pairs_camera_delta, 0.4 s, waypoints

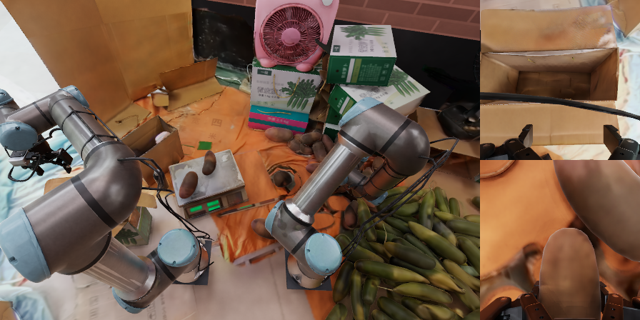R 507 137 1345, -2 54 84, 61 -66 44, 67. L -647 45 895, -1 66 75, -99 9 -9, 88. Camera 1211, 2 -54 -84

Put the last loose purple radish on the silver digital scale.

R: position x=-1 y=-20 z=-31 grip=-40 | L: position x=+0 y=+0 z=+0 rotation rx=-0.1 ry=+0.0 rz=-0.1
